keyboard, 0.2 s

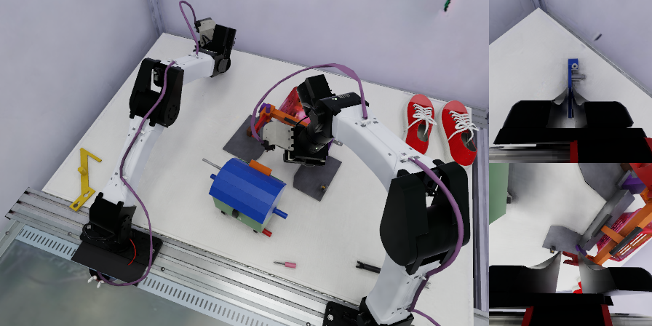R 164 697 453, -23 95 21, 3 -21 98, 36. L -123 777 895, -35 46 82, 92 -1 40, 7. Camera 800, 1 85 53, 100 -1 0

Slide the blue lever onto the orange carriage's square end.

R> d1 r23 s9 j1 x1 L> x7
